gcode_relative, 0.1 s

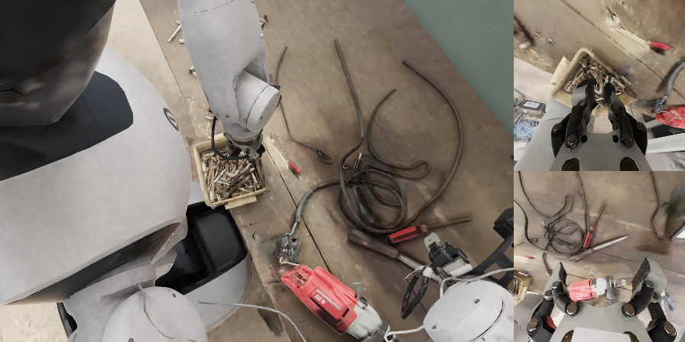R 460 -348 220, 55 14 -82, 26 -97 1, 120. L 247 40 72, 1 4 -100, 55 -83 -3, 13. Camera 145 -233 775, 14 30 -94, 91 -42 0

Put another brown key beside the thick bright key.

T2 G91 G1 X-0.2 Y-0.7 Z-2.0 A0.0 B0.0 C0.0 S12.6
